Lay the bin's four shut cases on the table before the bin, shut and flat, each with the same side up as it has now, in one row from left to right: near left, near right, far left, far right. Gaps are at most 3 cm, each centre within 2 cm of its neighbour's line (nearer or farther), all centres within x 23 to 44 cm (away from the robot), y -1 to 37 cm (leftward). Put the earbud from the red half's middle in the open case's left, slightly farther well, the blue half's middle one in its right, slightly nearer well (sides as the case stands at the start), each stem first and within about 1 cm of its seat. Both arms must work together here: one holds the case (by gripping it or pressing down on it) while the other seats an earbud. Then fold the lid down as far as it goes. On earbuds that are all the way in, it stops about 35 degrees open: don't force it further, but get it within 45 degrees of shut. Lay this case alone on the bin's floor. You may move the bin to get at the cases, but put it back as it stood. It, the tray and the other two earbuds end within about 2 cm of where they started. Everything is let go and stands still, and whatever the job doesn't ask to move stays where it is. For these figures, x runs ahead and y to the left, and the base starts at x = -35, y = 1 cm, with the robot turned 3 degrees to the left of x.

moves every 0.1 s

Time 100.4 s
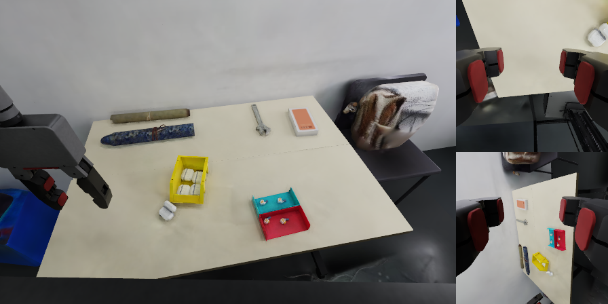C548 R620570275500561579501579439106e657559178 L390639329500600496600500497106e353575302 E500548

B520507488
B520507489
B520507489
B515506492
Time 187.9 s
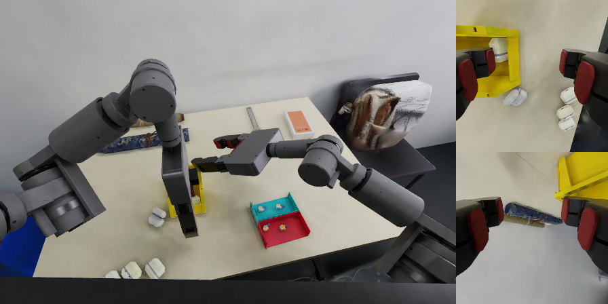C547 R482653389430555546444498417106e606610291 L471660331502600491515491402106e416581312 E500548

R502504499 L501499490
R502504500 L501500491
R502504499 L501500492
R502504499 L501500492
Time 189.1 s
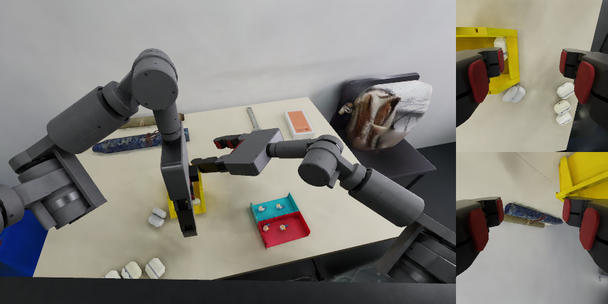C547 R482653389430555546444497417106e606610291 L470657333501599487514487402106e418576313 E500548

R502503499 L494501541498499500500
R502504499 L496501534
R502504499 L499500518
R502504500 L500498505
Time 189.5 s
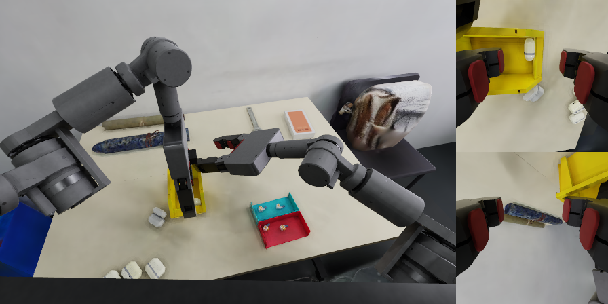C547 R482653389430555546444498417106e606610291 L469658345501599486515486402106e420567314 E500548

R501504499
R501504499
R502504500
R502504499
R502503499
R502503499
R502504499
R502504499
R502504499
R502504500
R502504500
R502504499 L503507500500499500500
R502504499 L506514500500497500500
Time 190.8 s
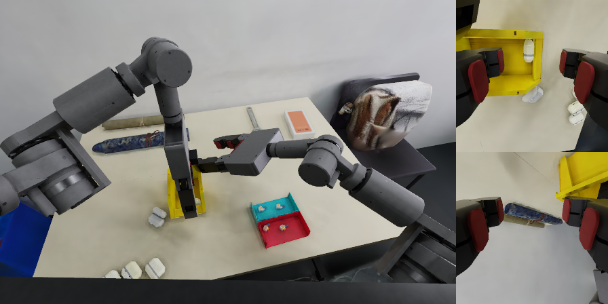C547 R482653389430555546444497417106e606610291 L470659345502599486516486402106e421568314 E500548

R501503499 L506518500500497500500
R502503499 L504518500500497500500
R502504500 L502515500
R502504500 L500513500
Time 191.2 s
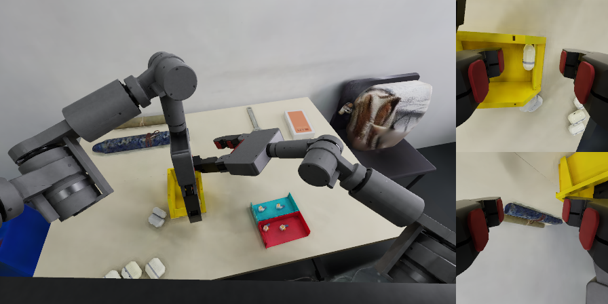C547 R482653389430555546444497417106e606610291 L472665344502599486519486403106e421571313 E500548

R502504499 L500508500500500500495
R502504499 L500503500500500500495
R502504499 L500501500500500500489
R501504499 L500501500500500500489
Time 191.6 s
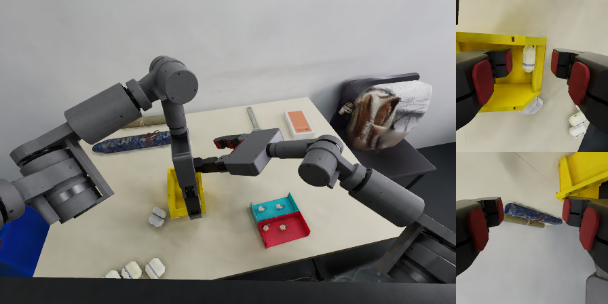C547 R482653389430555546444498417106e606610291 L472667344502599486519486403086e421572313 E500548

R502504500 L500501500500500500489
R502503499 L500502500500500500489
R502503499 L500502500500500500489
R502504500 L500502500500500500489
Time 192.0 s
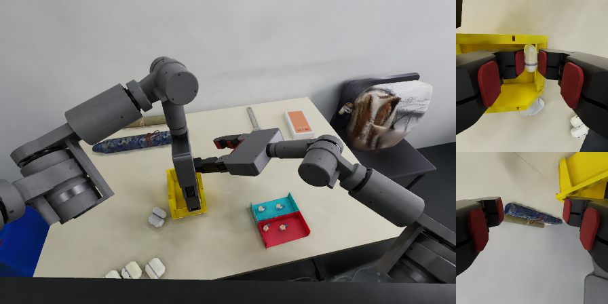C547 R482653389430555546444498417106e606610291 L472667345502599487519487403047e421572313 E500548

R502505499 L499503501500500500489
R502504499 L500504500500500500489
R502504499 L500503500500500500489
R502504500 L500503500500500500489
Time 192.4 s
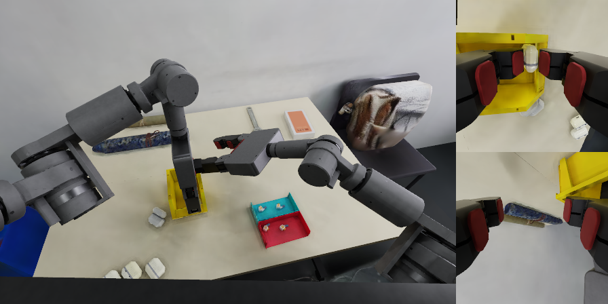C547 R482653389430555546444497417106e606610291 L472668345502599487519486403020e421573313 E500548

R502504500 L501502500500500499492
R502504499 L500502500500500500495
R502503499
R502503499
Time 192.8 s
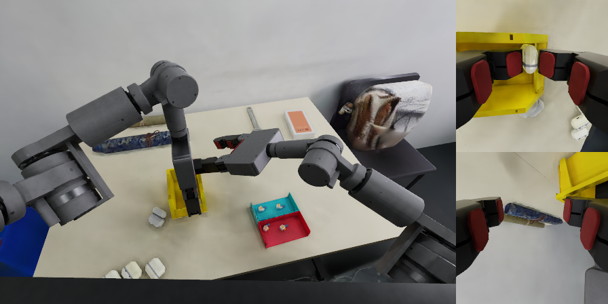C547 R482653389430555546444497417106e606610291 L472669344502599486519486403008e421573313 E500548

R502504499
R502504500 L500501500500500500505
R502504500
R502504499
R501503499
R501504499
R502504500
R502503500
R502504499
R502504499
R502503499
R502504499
R502504499
R502504500 L500498499500500500490
R502504500 L500497499
R502503499 L500494500
R502504499 L500491500
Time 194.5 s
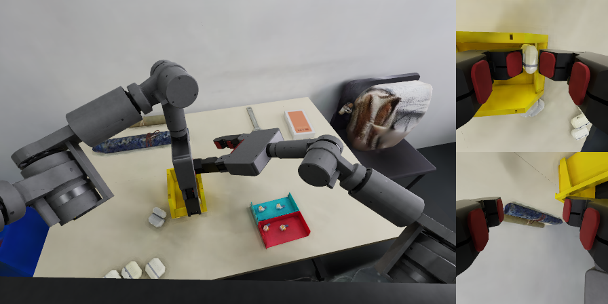C547 R482653389430555546444498417106e606610291 L471668345502599486519486403008e421573313 E500548

R502504500 L499487499
R502504500 L500484499
R502504499 L500479497
R502504499 L501474496
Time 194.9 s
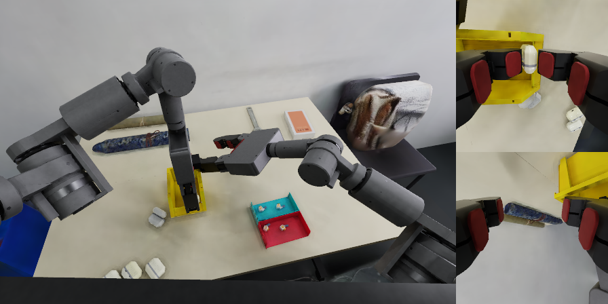C547 R482653389430555546444497417106e606609291 L471661344502599486519486403007e421570314 E500548

R502504499 L500474488497498499497
R502503499 L500475481495497498497
R502498499 L496486467490492495497
R502493499 L493496457485487493497
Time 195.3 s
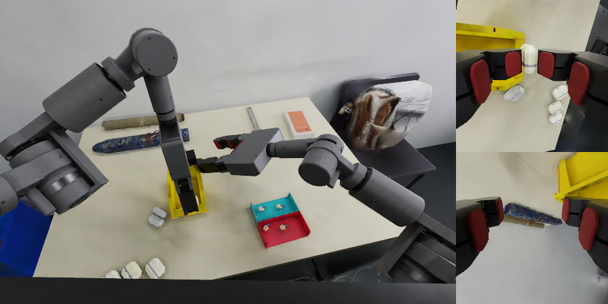C547 R482653389431556546444498417106e606609291 L471652333509597477527475407006e416571314 E500548

R507480496 L490504451481485491497
R511468493 L490507449480484490497
R520462487 L489509448480484491497
R527460482 L490508447480484491497e454545479
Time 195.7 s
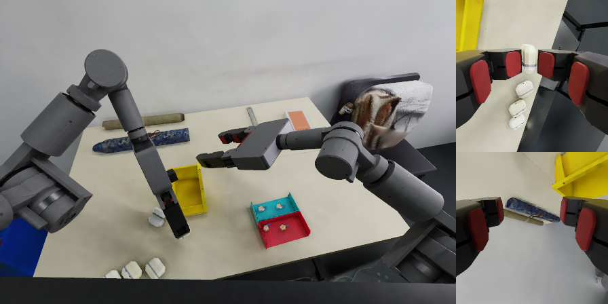C547 R489641385432557545445500417106e611607293 L467655312530584455541446426006e400588309 E500548

R524472485 L491511453482486492497e457541475
R517481490 L492513460484488492497
R509492495 L495518475490492495497
R503498498 L497523487495496498497
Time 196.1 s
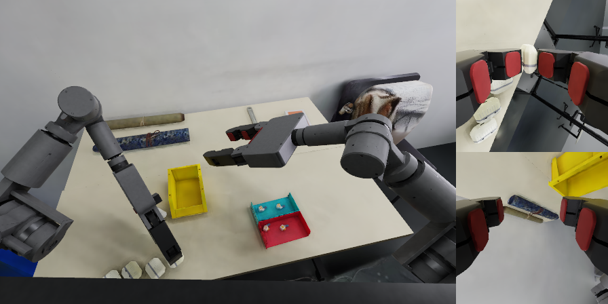C547 R495634381432557545445500417106e616606293 L464662298544571445546430445005e387602300 E500548

L500522495
L500519499
L500512500
L500506500
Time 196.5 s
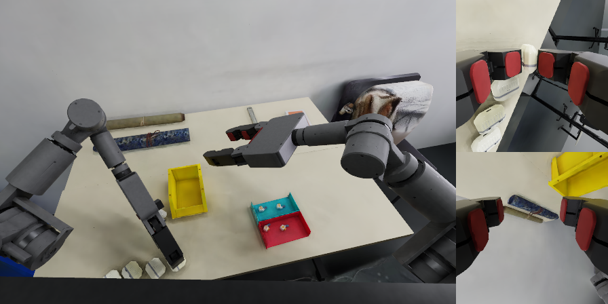C547 R495634381432557545445500417106e616606293 L464668298545571445546429446005e387604298 E500548

L500502500
hold
hold
hold
L499500500500500500540
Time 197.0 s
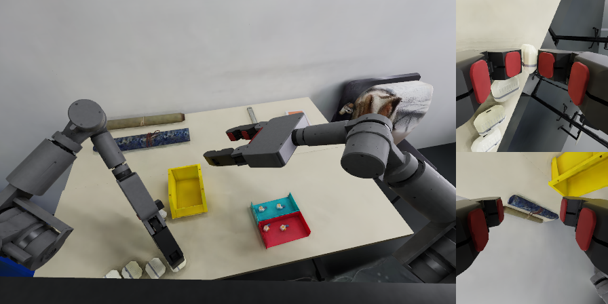C547 R495634381432557545445500417106e616606293 L464669298545571445545429446012e387604298 E500548

L499500501500500500540
L499500501500500500540
L498500502500500500540
L496499504500500500540
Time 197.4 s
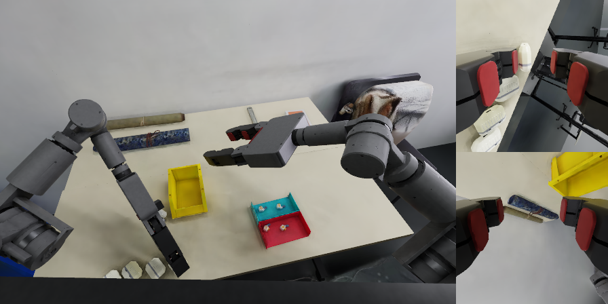C547 R495634381432557545445500417106e616606293 L464668298545570445544429446080e387604298 E500548

L496499505500500500530
L495499506500500500519
L495498506500500501512
L494497508500499501510
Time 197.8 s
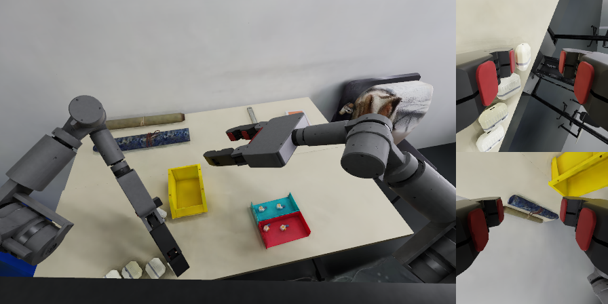C547 R495634381432557545445500417106e616606293 L463667300545570444544428446096e387602300 E500548

L493497509500499501508
L492496509500500500507
L491495510500500500506
L491494510
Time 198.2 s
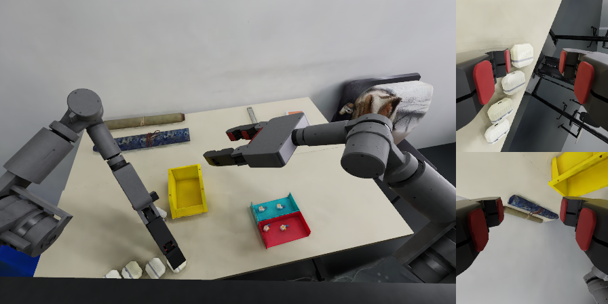C547 R495634381432557545445500417106e616606293 L460665304545570445544429446104e387599302 E500548

L491493510
L492490510
L493488509
L495484505
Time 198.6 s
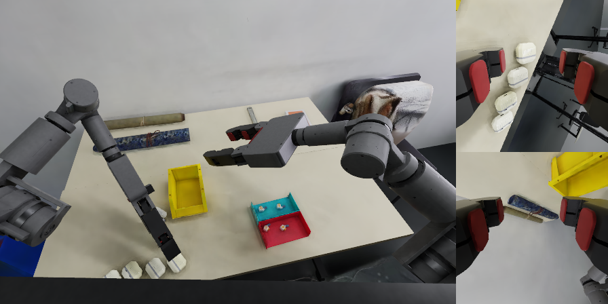C547 R495634381432557546445500417106e616606293 L456662307545570445545429446106e386594305 E500548

L498481502
L498472505502501501500
L496464510503502502500
L490471526511506507500
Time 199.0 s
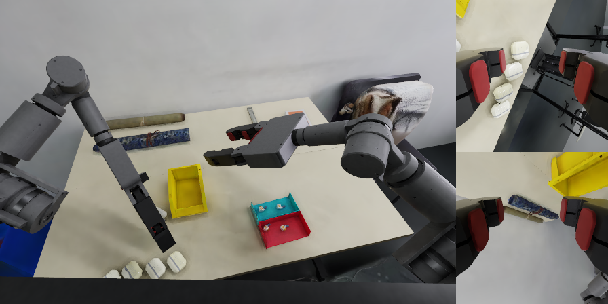C547 R495634381432557545445500417106e616606293 L454650311541574447546433441106e387587308 E500548

L485482540517511511500
L482489550522514513500
L480492554524515514500
L489494555523514513500
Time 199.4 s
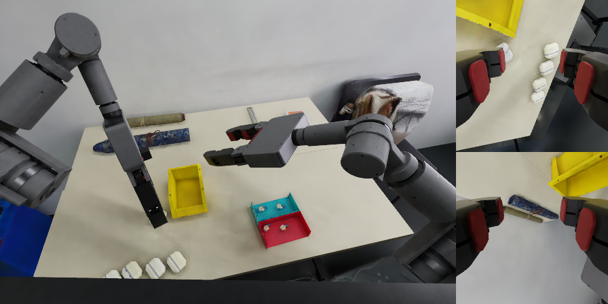C547 R495634381432557546445500417106e616606293 L447646331517593468541464416106e396571315 E500548

L498496555521512511500
L512500554519511508500
L521503553518510506500
L525504552517510505500
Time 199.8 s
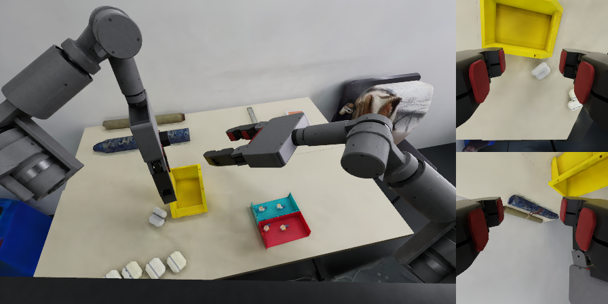C547 R495634381432557546445500417106e616606293 L453646353503600493529493405106e407564316 E500548

L525503552517510505500
L519502539513507504500
L513501527508505503500e518504497
L506501513504502501500e512505498
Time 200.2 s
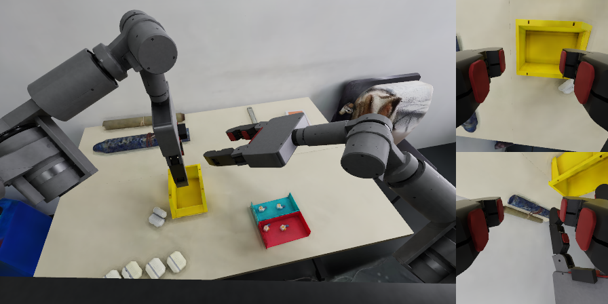C547 R495634381432557546445500417106e616606293 L460646368498599510519510402106e415562316 E500548

L502499504
L499501500
hold
hold
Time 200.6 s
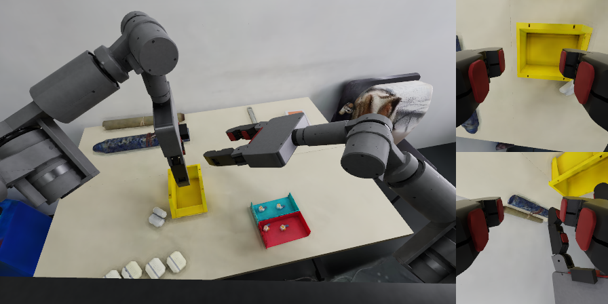C547 R495634381432557546445500417106e616606293 L461646369498599510519510402106e416563316 E500548

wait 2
L499506507
L498513514501500501500
L498522518503499501500
L498528519503499500500
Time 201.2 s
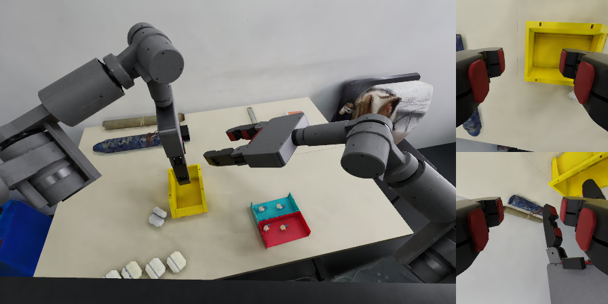C547 R495634381432557546445500417106e616606293 L460653375497599513520513403106e416565315 E500548

L499529511
L499528504
L500522500e503518496
L500517500e504515496
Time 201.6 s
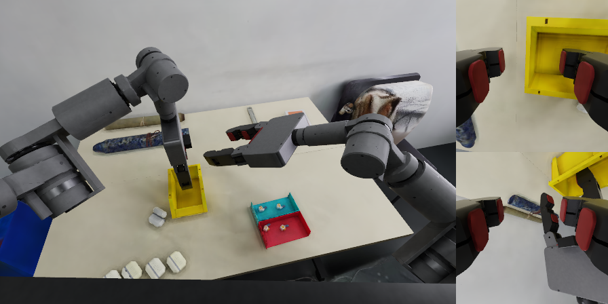C547 R495634381432557546445500417106e616606293 L459663377497599513520514403106e416571314 E500548

L499509500
L500502500
hold
hold
L499501500500500500460
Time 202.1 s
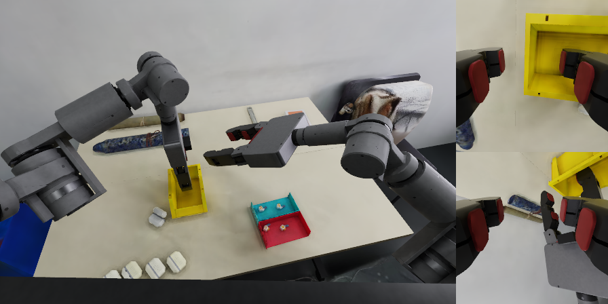C547 R495634381432557546445500417106e616606293 L459665376497599513520514403077e416573314 E500548

L500501499500500500460
L500500500500500500460
L500500500500500500460
L500500500500500500494
